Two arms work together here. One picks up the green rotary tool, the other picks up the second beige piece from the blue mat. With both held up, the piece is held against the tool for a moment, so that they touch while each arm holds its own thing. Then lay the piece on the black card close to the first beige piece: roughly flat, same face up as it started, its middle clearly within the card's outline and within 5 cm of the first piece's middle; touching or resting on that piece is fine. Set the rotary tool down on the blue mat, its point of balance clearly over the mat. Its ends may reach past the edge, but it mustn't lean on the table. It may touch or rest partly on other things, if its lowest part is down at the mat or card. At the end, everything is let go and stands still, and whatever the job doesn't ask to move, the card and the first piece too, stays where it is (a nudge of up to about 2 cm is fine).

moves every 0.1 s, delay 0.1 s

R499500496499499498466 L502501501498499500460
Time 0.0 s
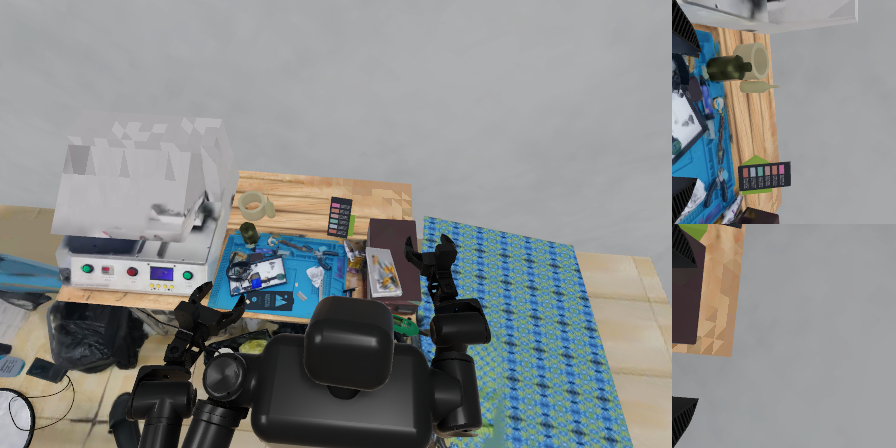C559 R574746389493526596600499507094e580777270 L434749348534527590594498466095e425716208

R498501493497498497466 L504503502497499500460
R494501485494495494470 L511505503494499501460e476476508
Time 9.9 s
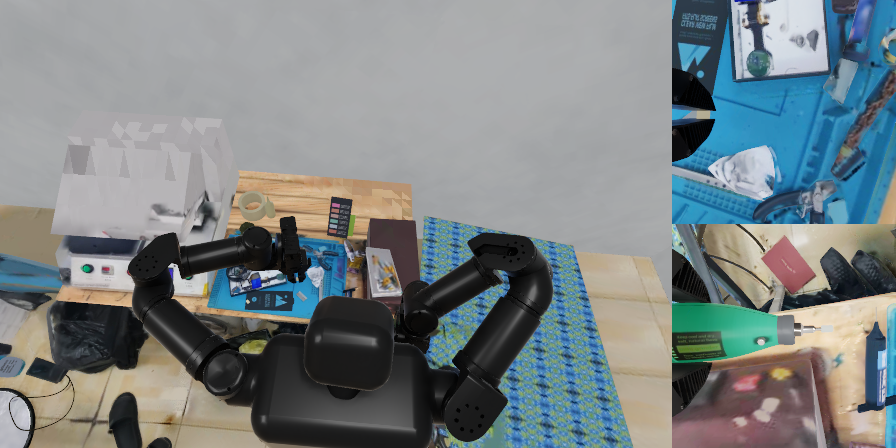C559 R554789329505593537519463591047e602672327 L477784366504600498599497514007e399707331

R468484505500493502490e484493506 L501485506500510497494
R467487508501496503490e485498508 L503485505499511496494
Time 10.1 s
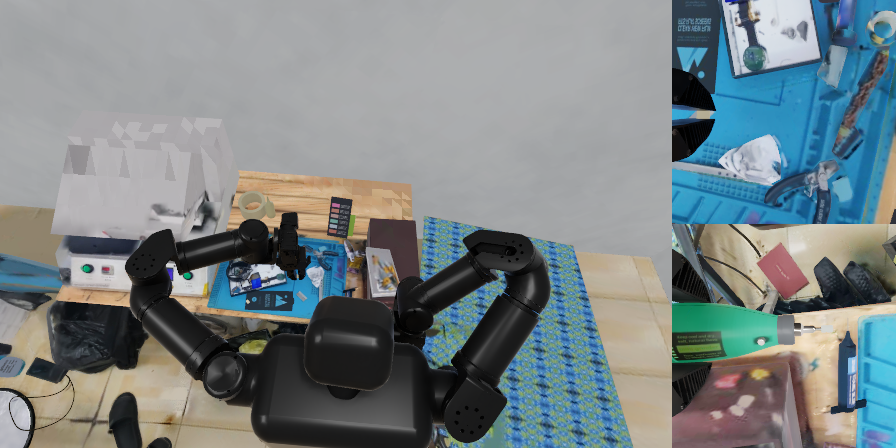C559 R549786329502593536514464592047e599670327 L477781367506600498600494505007e399705331

R464490507500499504490 L504484504499513495494
R467491508500500503490 L503485506500511496494
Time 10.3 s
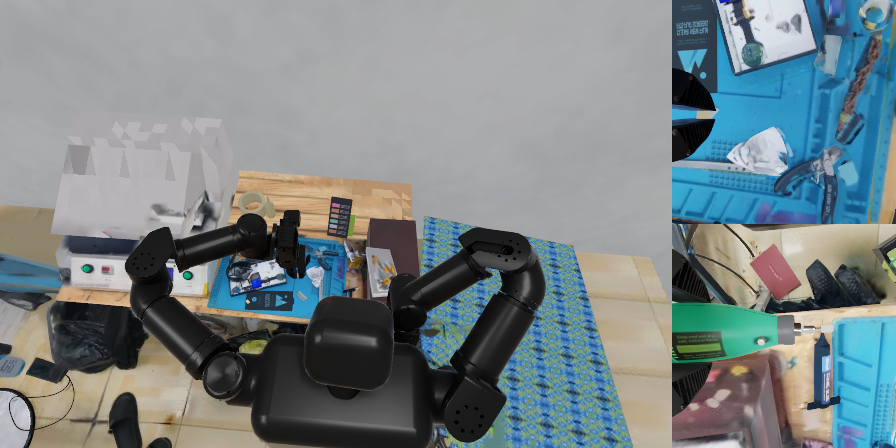C559 R542784329500594535513465593047e596669329 L478778367509600496599491496006e399704332

R468493510502505504490 L504483505499512496494
R465494512503511506490e481509513 L505481505499514494494e509485507
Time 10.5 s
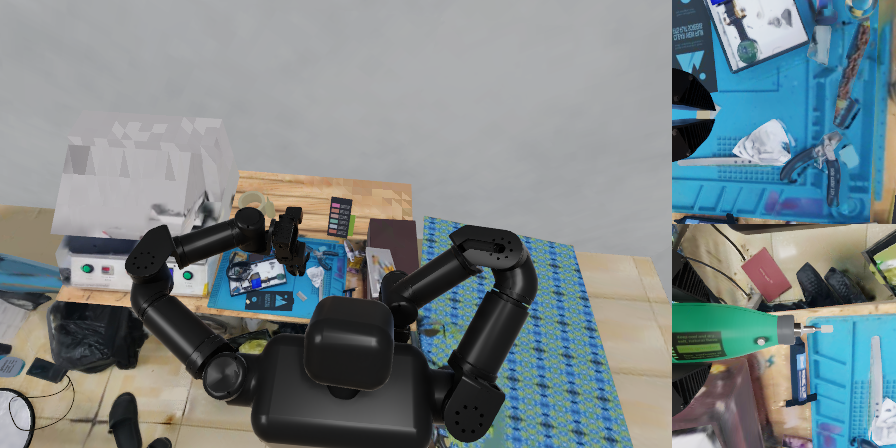C559 R536783330498594535515466593047e591668331 L478775367511599494598488487007e400702332

R473496510503509504490e489512511 L504485506500510495494e507484505
R474497513503510505490 L502484506500511497494
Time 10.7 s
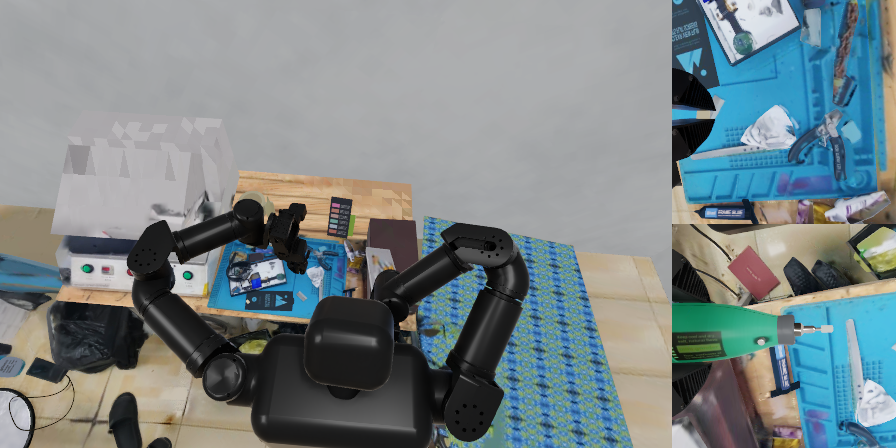C559 R530782332498593537523465591047e588670333 L480771368515599492596483478007e402700334

R471497519503514506490 L504481503498516495494
R480497515502509504490 L504486505499510496494
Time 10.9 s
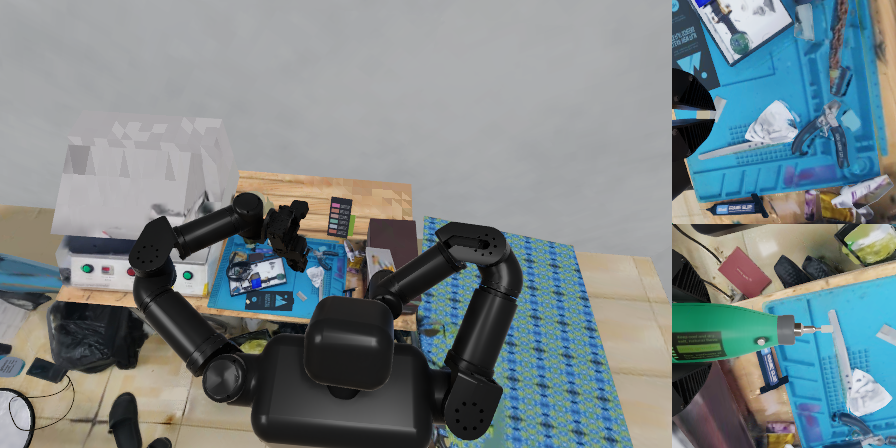C559 R525782334498592538532465588047e585672334 L480768368517598490593481468007e403698335

R484498518503509504490e500515506 L503486506500509496494e511486506
R481498524503513505490e501521508 L505481503499515495494e517482509
